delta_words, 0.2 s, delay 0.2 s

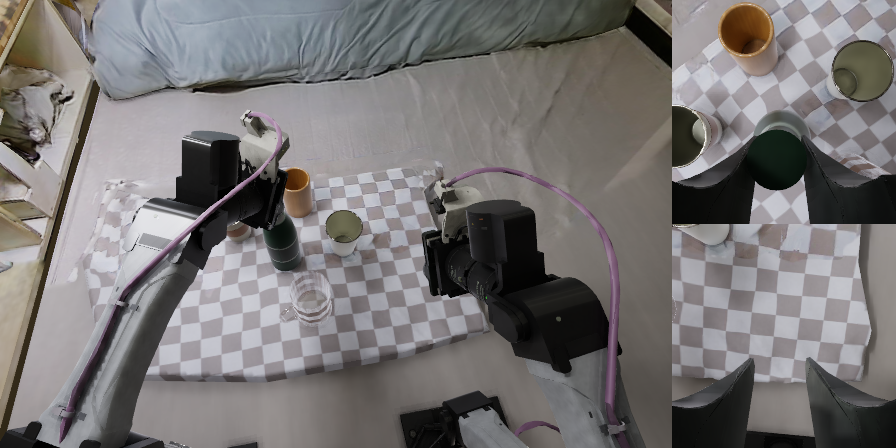R 172 540 220, -18 74 65, 96 0 27, 38. L -116 523 337, 35 64 69, 89 1 -46, 32. Camera 755, 0 87 49, 100 0 0

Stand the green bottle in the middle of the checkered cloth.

R open 1 L right 5 down 4 away 3 tipright 1 close 32
